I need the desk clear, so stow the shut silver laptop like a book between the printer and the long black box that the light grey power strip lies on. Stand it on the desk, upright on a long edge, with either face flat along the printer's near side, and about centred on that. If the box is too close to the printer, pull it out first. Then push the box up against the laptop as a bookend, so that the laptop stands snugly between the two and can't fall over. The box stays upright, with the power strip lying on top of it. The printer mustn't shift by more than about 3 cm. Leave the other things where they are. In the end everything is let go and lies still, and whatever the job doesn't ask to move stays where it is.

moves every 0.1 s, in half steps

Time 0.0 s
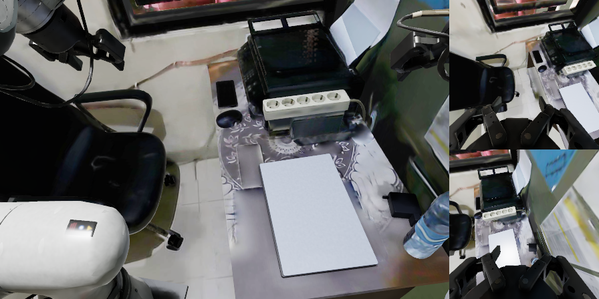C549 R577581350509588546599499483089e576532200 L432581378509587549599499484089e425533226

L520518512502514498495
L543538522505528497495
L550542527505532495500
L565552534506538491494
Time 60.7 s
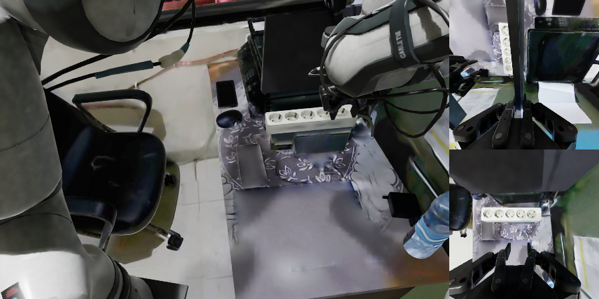C549 R557621374499597523600500504044e574505254 L559586419539592507490497599017e461517318

R470584543 L491560504
R479568535500500500500 L491548503
R486574534502500500500 L489552502
R489578537506500501500 L489554502
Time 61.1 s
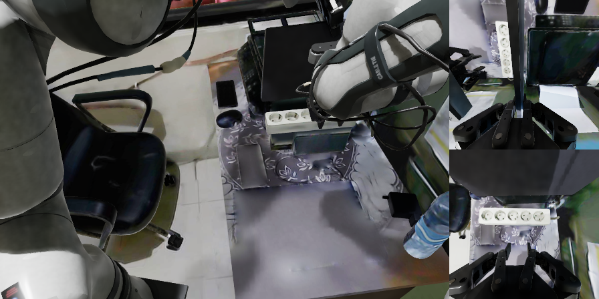C549 R552632378499597525600500505044e574505266 L559593419539592507490497599017e462518318

R491586537508500501500 L489560502
R496600532510502502500 L489568506
R501608527510502502500 L488576508
R506604523512504502500 L488576512
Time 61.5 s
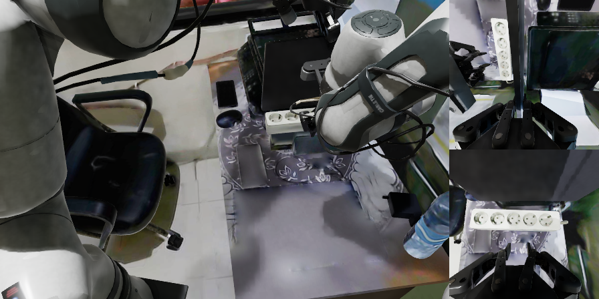C549 R550644382499595532600498507044e574507279 L559603420539592506490497599017e464520319

R507580518508504503500 L486556510
R509568520508504503500 L486554510
R510552522508504503500 L486532508
R505550529510504502500 L486540508
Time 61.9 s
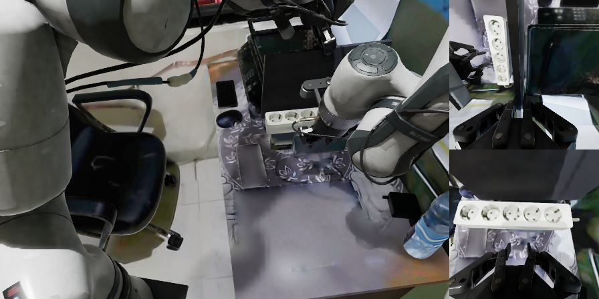C549 R550654382498593536600500507044e576510290 L559611421539592506490497599017e466522321

R507550528508504501500 L487530506
R503550531508504501500 L486542508
R508552532506504499500 L487532506
R510542534504504499500 L487522504
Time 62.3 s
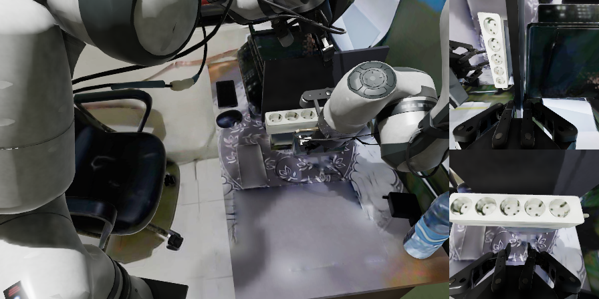C549 R550660382497592539600501507044e574514298 L559616421539592506490497599017e467523322

R512546537506504499500 L485536505
R510536536506504499500 L485528503
R510542536508504499500 L485542505
R511544541508504499500 L487548506
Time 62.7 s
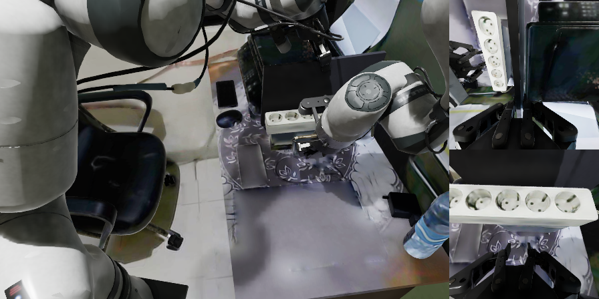C549 R550665382497591541600500507044e573517304 L559620422540591506491497600017e468524323

R513536541508506499500 L491540504
R511536541508506499500 L491538503
R510534536508506499500 L491534503
R510532534508504499500 L492530501
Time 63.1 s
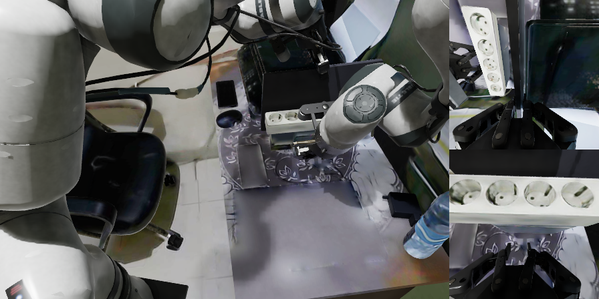C549 R550670384497590542600500507044e575520308 L559626423540591506491497600017e469526325

R510528532506504501500 L490526500
R510524532506504501500 L488524500
R510516532506504501500 L488518500
R511510530506504499500 L488516500
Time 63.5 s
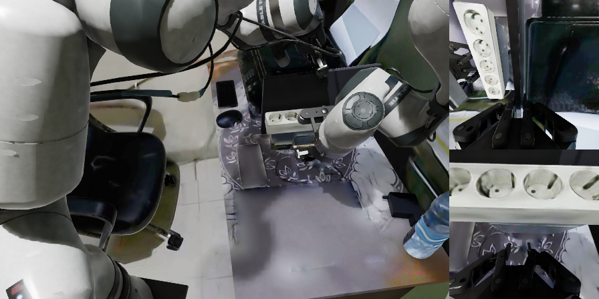C549 R550673384497590543600500507044e576522311 L559630423540591506491497600017e470527326

R509506530506504499500 L488516500
R509502528506504499500 L488518498
R510500526504504499500 L488516498
R510500526 L488516498
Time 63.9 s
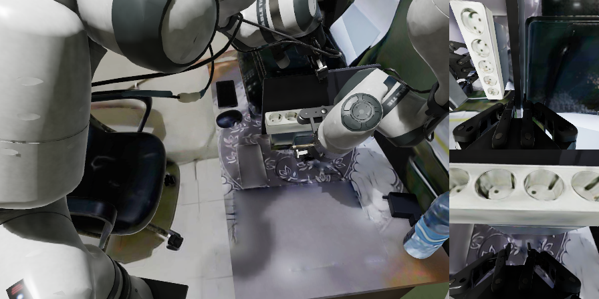C549 R550674386497590544600500506044e577523312 L559630423540591506491497600017e470527326

R510502522 L488516498
R508502514 L488516498
R503504507 L488516498
L488516498
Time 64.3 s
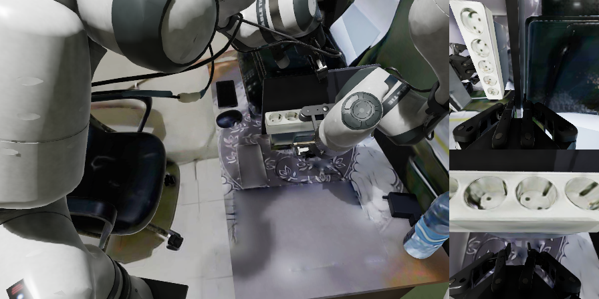C549 R552674388498589545600500505044e577523313 L559630423541591506491497600017e470527326

L489516496
L487516496
L487516494
L487516494
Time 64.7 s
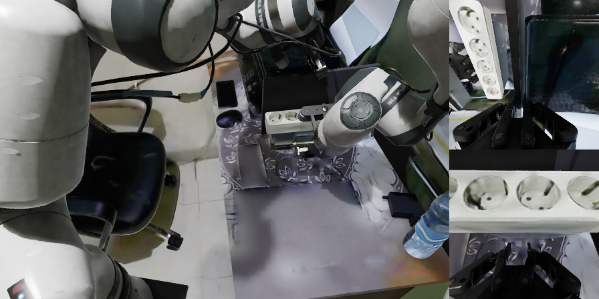C549 R551674388498589545600500504044e578524313 L559630423542590506491497600017e470527326

L487516494
L487516494
L487516494
L487516494
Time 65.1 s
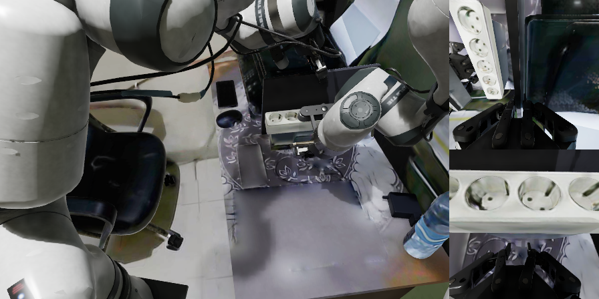C549 R551674388498589545600500505044e577524313 L559630423542590507491497600017e470527326

L487516494
L487516494
L489516494
L489516494
L489516494
L489516494
L489516494
L489516494
L489516494
L489516494
L489516494
L489516494
L489516494
L489516494
R498496512 L489516496
R498496524 L489516496
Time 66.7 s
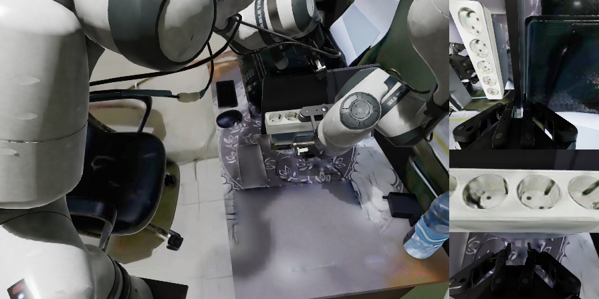C549 R551674388498589545600500505044e577524313 L559630423542590507491497600017e470527326

R498496534 L489516496
R494496544 L489516496
R491500551502496502500 L489516496
R488504555503494505500 L489516496
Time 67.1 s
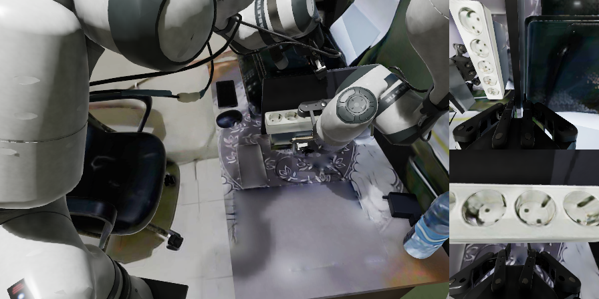C549 R552673392500589546600498504044e576524313 L559630423542590507491497600017e470527326

R487508561503492505500 L489516496
R486508569505492505500 L489516496
R485510572505490505500 L489516494497500504519
R487510575505490505500 L489516496497500504519
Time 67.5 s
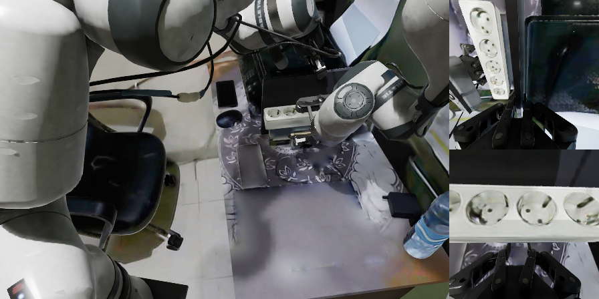C549 R551673398499588548600498505044e576526315 L558631423542590507491497600021e470527326

R487510573505490505500 L489516496497500504519
R488510569505490505500 L498506498500500502511
R487510563503492507500 L510474500
R487510559501494506500 L514450501
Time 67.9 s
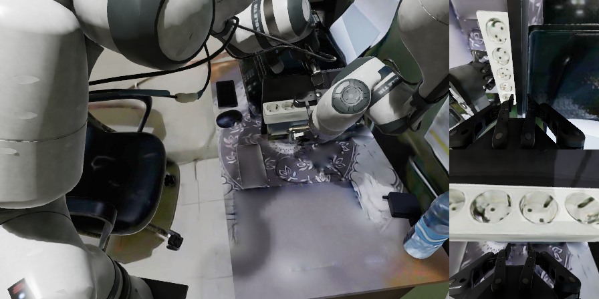C549 R551672404498587550600498507044e576528318 L556633423541591506491498600036e469527326

R488510557501494506500 L514432501
R488512555499496506500 L510424500
R489512549 L500422498
R492510547 L491422496
